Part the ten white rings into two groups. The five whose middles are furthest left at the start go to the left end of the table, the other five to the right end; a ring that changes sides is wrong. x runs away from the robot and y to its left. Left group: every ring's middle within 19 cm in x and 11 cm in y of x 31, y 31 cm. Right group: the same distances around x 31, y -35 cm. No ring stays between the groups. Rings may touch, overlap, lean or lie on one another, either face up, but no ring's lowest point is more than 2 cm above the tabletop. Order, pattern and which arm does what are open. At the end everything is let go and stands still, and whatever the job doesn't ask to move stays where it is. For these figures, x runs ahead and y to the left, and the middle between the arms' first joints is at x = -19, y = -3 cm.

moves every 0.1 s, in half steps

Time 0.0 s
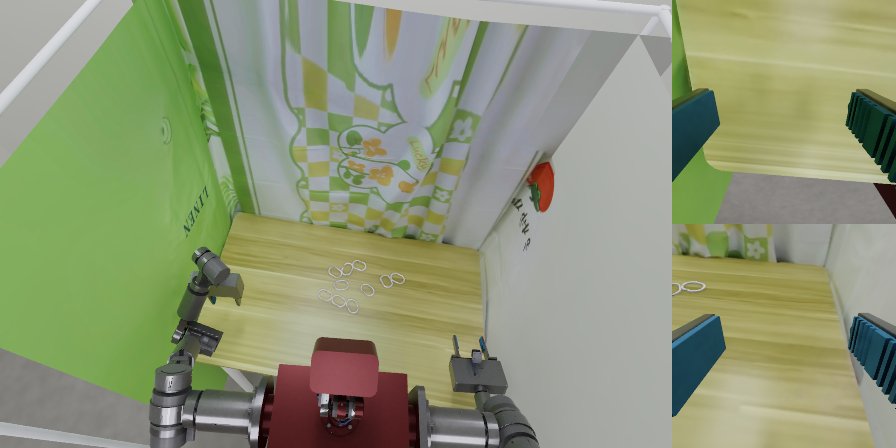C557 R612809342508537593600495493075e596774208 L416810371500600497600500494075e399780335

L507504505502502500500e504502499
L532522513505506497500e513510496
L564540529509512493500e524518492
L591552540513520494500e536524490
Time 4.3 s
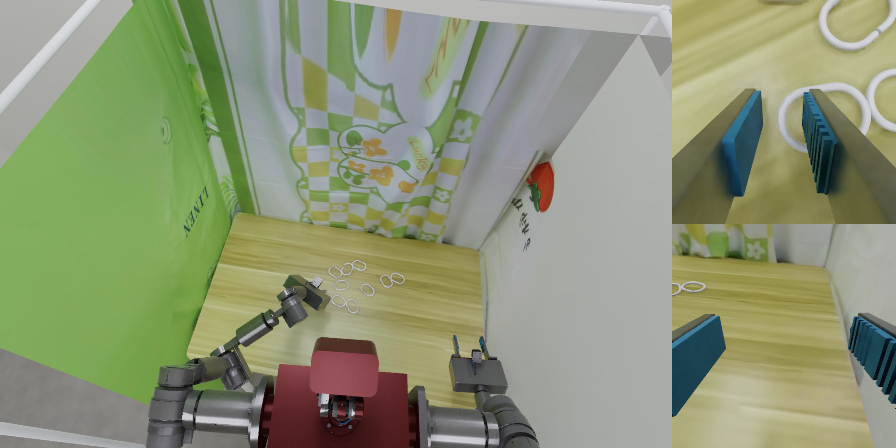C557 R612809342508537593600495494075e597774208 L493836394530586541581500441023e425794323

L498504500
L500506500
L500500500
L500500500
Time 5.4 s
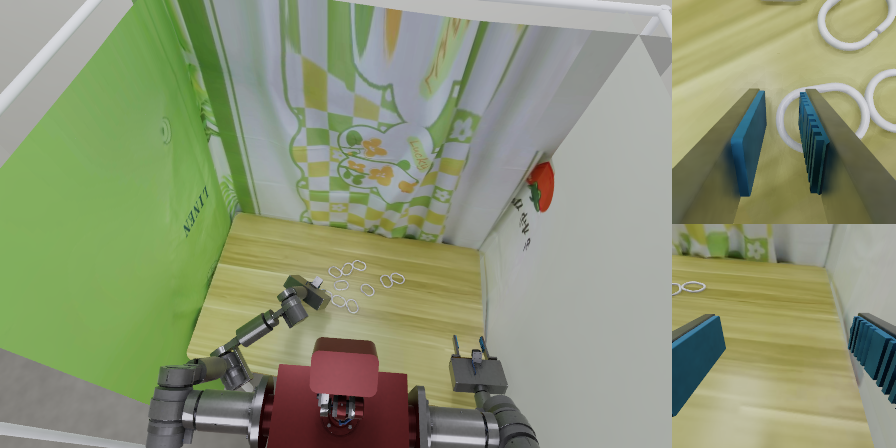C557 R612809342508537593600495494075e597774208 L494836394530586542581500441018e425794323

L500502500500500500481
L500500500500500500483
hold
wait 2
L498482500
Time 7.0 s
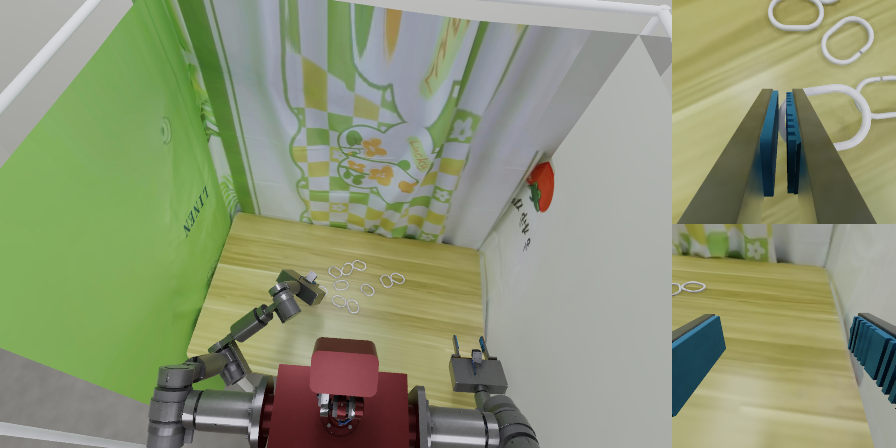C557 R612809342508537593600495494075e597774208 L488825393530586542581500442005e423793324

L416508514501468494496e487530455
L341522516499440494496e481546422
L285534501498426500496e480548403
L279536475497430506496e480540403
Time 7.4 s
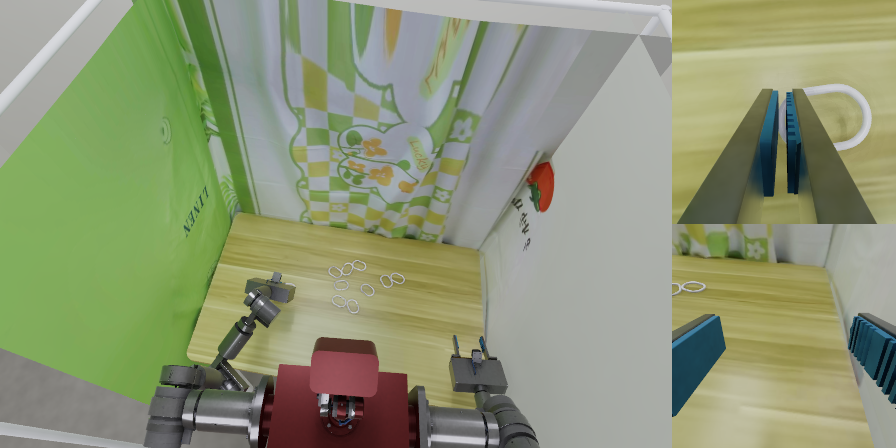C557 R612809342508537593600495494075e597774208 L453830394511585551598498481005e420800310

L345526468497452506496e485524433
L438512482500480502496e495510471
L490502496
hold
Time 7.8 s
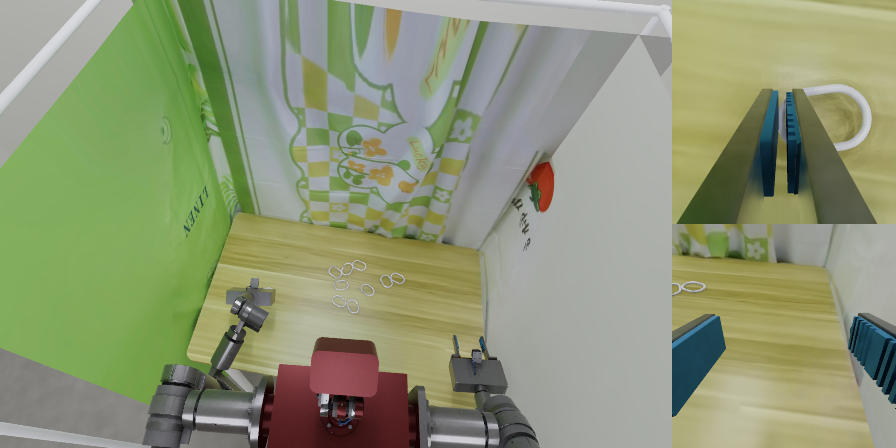C557 R612809342508537593600495494075e597774208 L438832391502586551600500496005e418803303

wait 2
L500512500
L500524500
L498526498
L498512500500500500518
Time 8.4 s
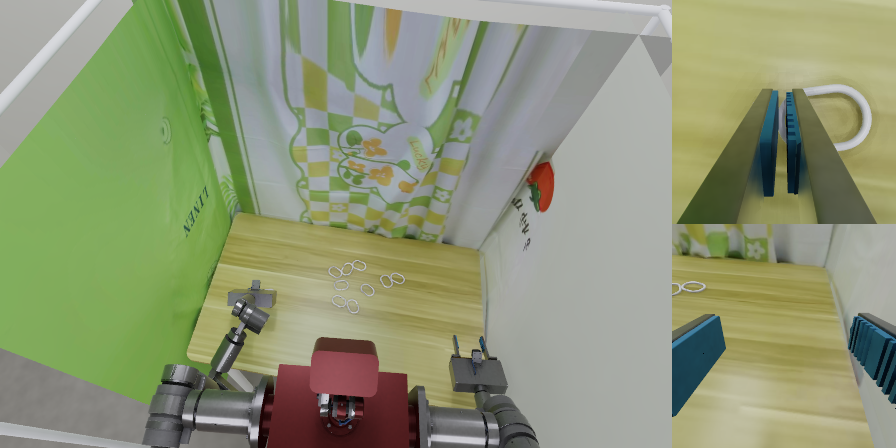C557 R612809342508537593600495494075e597774208 L439836391503586552600499496010e418803301

L500500500500500500518
L502480500500500500507
L504462501
L522444500
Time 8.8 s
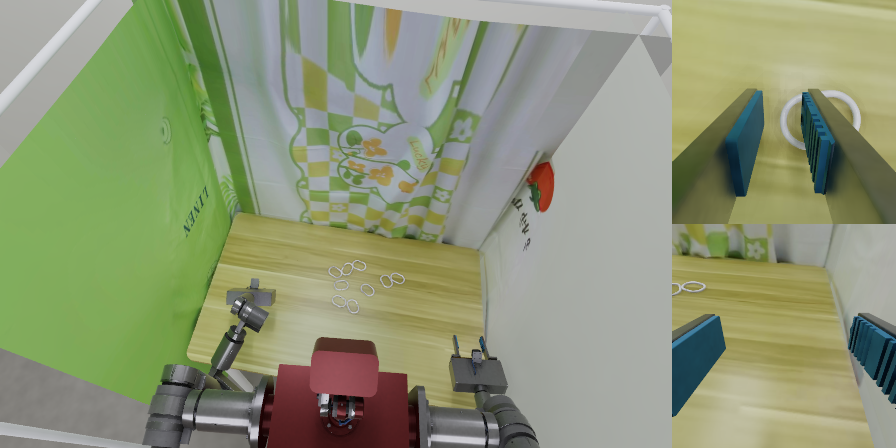C557 R612809342508537593600495494075e597774208 L439832391502586551600500497022e418803303

L537432498
L524458500
L506488501
hold
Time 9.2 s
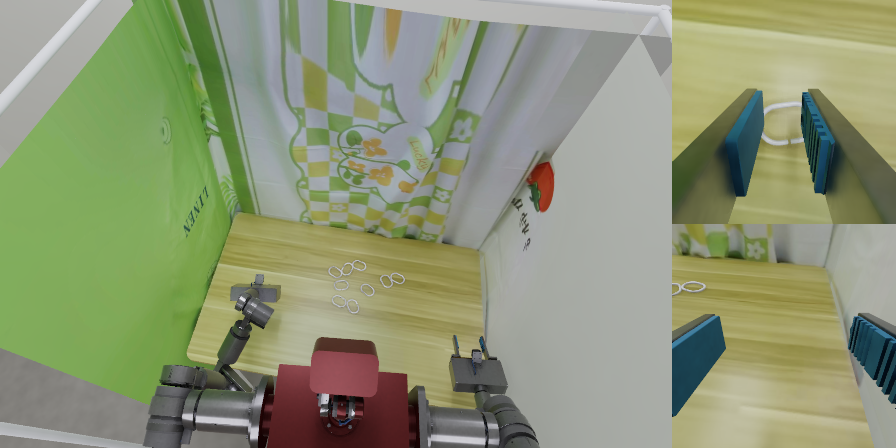C557 R612809342508537593600495494075e597774208 L444823391503586552600499496022e424801309

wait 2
L530504505500510500500e507498507
L607512518500534500500e519492519
L687522519502560498500e533484536
L731526500502574498500e538478541
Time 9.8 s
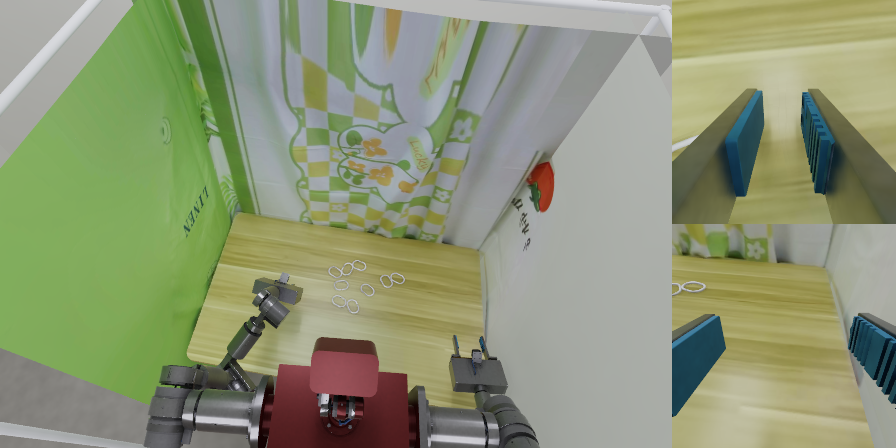C557 R612809342508537593600495494075e597774208 L465827394515585550596499472022e427799312

L729526479504572499500e542474541
L684522468504558499500e535476534
L614516470502538498500e525484522
L543506487500514500500e509494508
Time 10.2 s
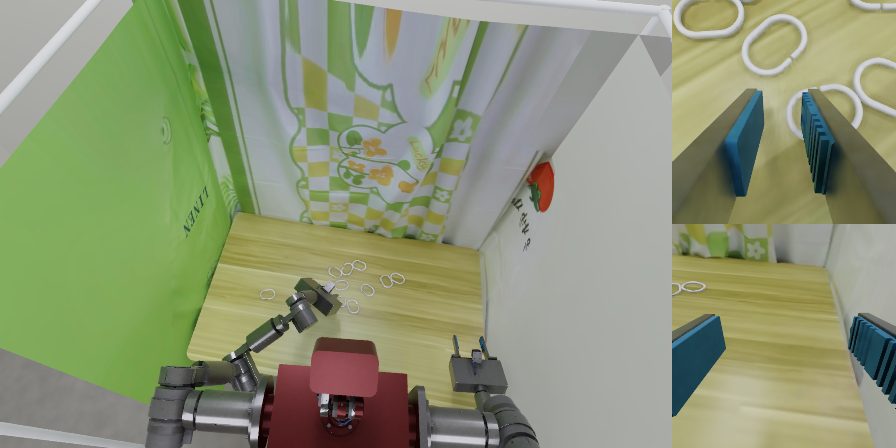C557 R612809342508537593600495494075e597774208 L505832388536584540575500433022e434795319

L508500499
hold
hold
hold
L502512498
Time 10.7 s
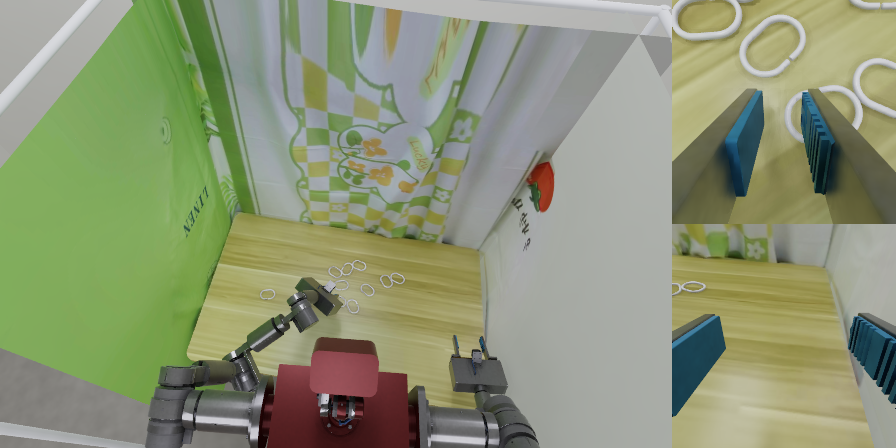C557 R612809342508537593600495494075e597774208 L505832388536584540575500433022e434794319

L506522499
L506526499
L502518500e482498511
L500506500500500500478e484496513
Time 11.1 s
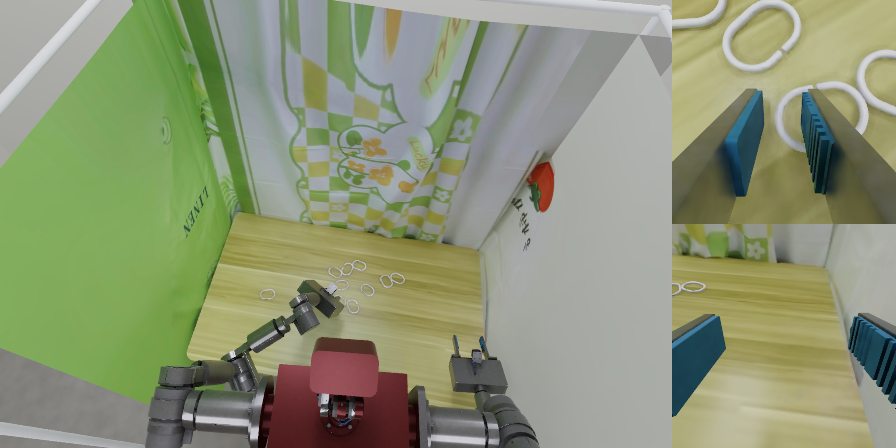C557 R612809342508537593600495494075e597774208 L507836388536584540575500433022e433795319

L500500502500502500478
hold
hold
hold
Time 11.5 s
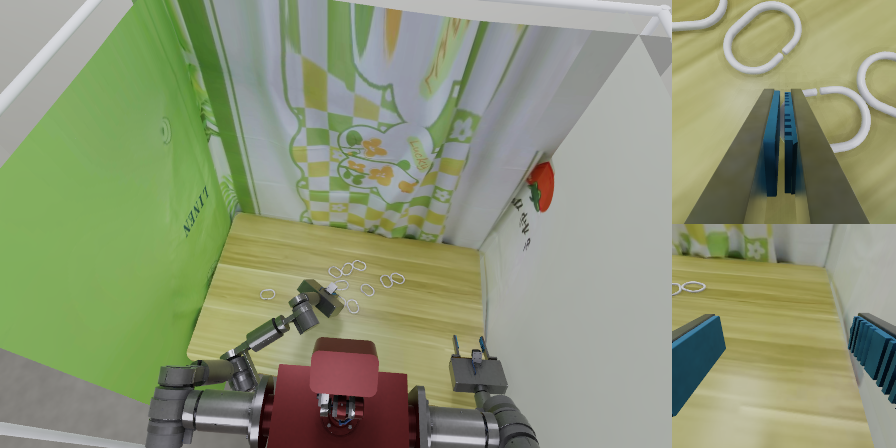C557 R612809342508537593600495494075e597774208 L507836388536584540574499433003e432794321

L498480500
L496460501
L479444505
L464434506
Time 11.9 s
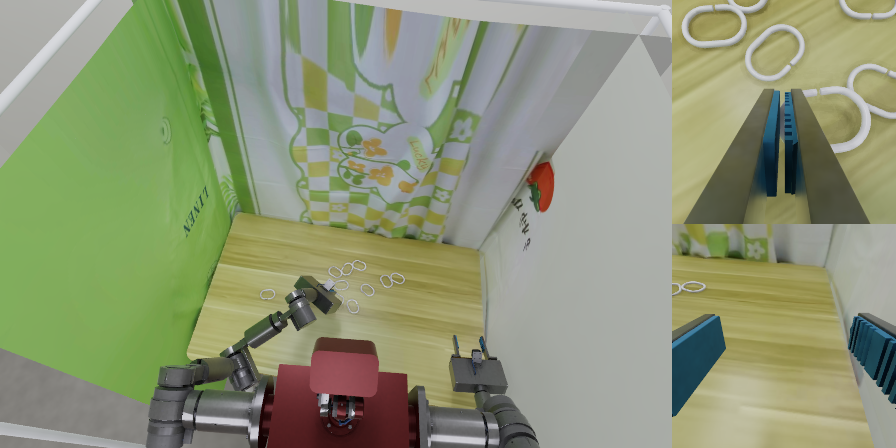C557 R612809342508537593600495494075e597774208 L504827388536585539574500433003e432793323

L477460504
L496492501e490494511
Le490496509
hold
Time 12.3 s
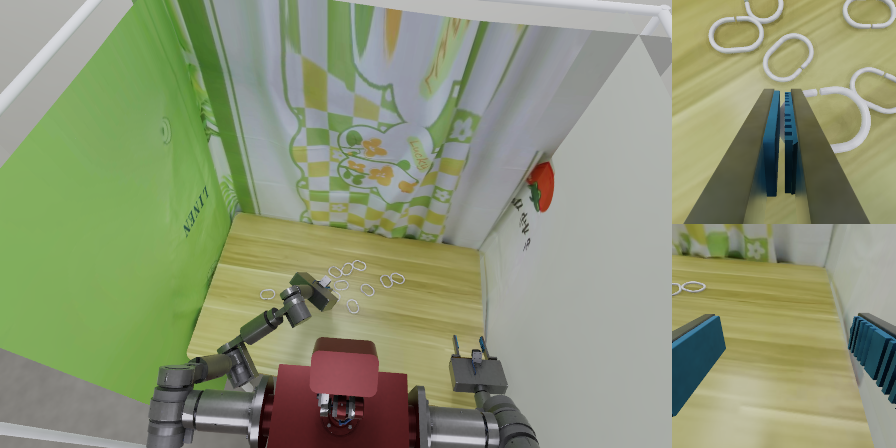C557 R612809342508537593600495494075e597774208 L501824389536585539574500433003e430792325

hold
hold
L471506513498490500498e488506496
L393524543496462497498e461518481
L298540566494432499498e429528464
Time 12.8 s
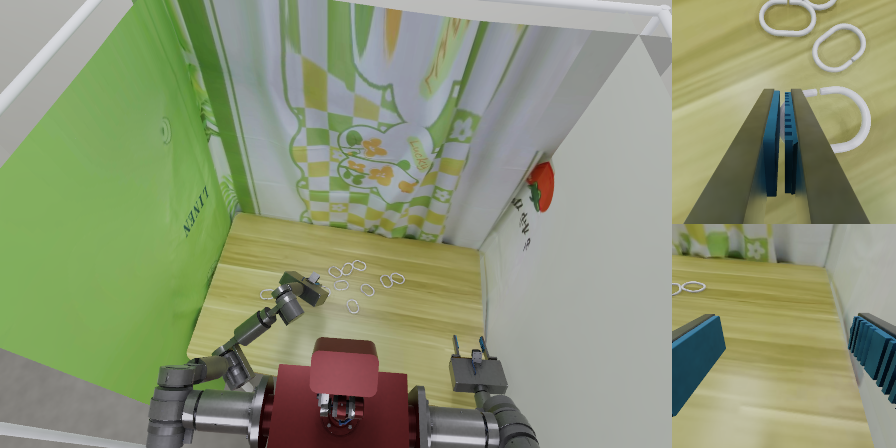C557 R612809342508537593600495494075e597774208 L492826393532585543582498443003e426793324

L232542563494414501498e412528455
L206528546499412504498e407522450
L239508521505426505498e421514452
L331498506505452505498e451506467
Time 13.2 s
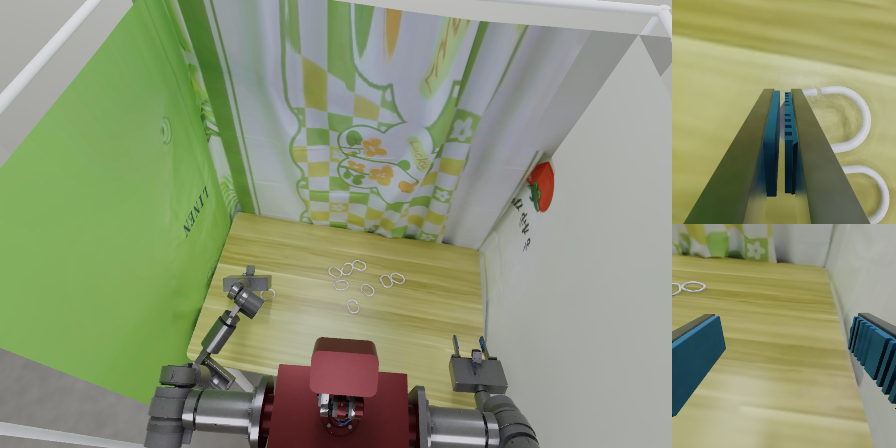C557 R612809342508537593600495494075e597774208 L430831403498585553600499505003e408798313

L435498499502482502498e482502489
L490500500
hold
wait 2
L500512500
